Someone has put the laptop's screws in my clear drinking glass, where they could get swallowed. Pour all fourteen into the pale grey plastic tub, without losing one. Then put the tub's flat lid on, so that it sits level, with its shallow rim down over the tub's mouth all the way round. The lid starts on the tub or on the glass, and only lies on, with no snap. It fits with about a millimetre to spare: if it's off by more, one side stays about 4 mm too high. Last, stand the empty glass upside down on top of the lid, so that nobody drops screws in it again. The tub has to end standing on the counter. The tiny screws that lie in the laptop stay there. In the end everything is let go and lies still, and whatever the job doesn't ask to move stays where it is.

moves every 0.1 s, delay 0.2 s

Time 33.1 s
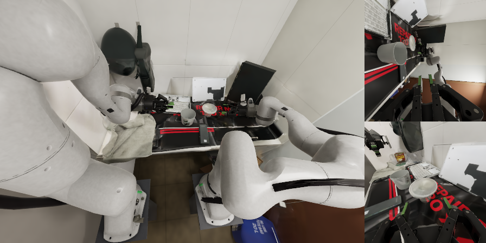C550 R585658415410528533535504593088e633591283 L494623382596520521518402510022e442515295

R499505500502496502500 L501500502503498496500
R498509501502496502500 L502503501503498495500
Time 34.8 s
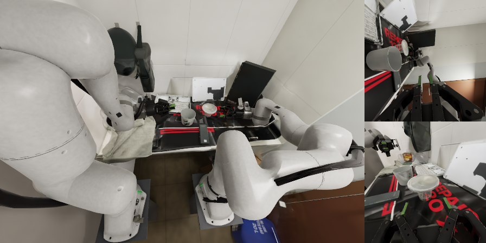C550 R583666416405520524524499597088e632594296 L496625383596504528503400502022e443519305

R468515507e497498513
R479508505e498491511
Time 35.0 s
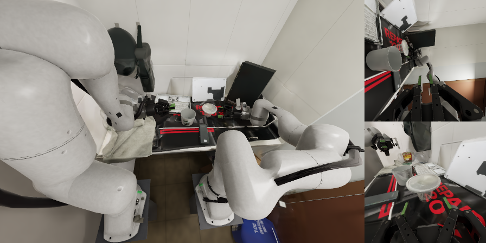C550 R578669417405520523524499597088e632596297 L496625383596504528503400502022e443519305

R481505505
R479503504
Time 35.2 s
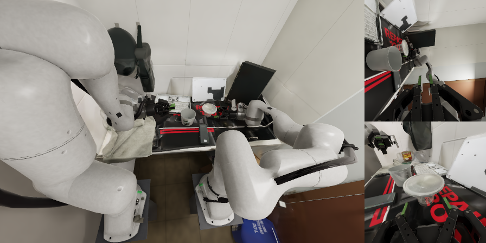C550 R572671418405520523524499597088e631596300 L496625383596504528503400502022e443519305

R473505505
R476504506
